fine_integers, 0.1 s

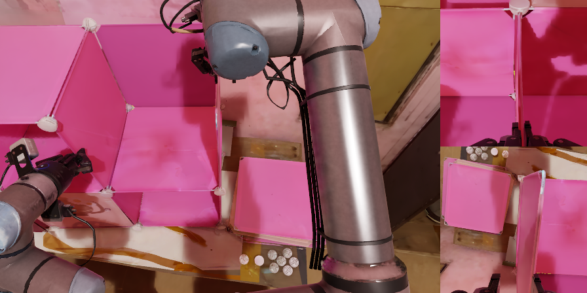R 566 10 736, 26 1 -97, -11 99 -2, 36. L 405 370 580, 82 10 -57, -12 99 0, 6. Camera 85 -34 1187, 53 6 -84, 11 -99 0
56556,1004,73553,-1674,28744,-140,3575,40508,36976,58049,-1311,21744,726,583

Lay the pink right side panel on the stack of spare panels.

56823,2725,72579,-1633,28742,-140,3586,40506,36976,58049,-1295,21749,710,13
